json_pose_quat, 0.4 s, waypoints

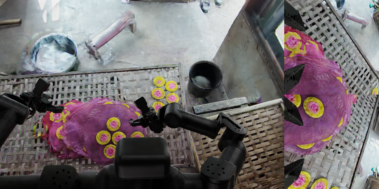R 366 30 90, 39 35 -85, 58 -81 -7, 88. L 410 461 160, 34 -24 -91, -57 -82 0, 87. Camera 31 -18 1283, 36 2 -93, 1 -100 -2
{"right": {"position": [0.366, 0.030, 0.090], "rotation": [0.115, -0.919, -0.283, -0.250], "gripper": 0.088}, "left": {"position": [0.410, 0.461, 0.160], "rotation": [0.066, 0.932, -0.293, 0.205], "gripper": 0.087}}

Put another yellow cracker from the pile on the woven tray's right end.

{"right": {"position": [0.328, 0.164, 0.075], "rotation": [0.099, -0.950, -0.151, -0.255]}, "left": {"gripper": 0.088}}
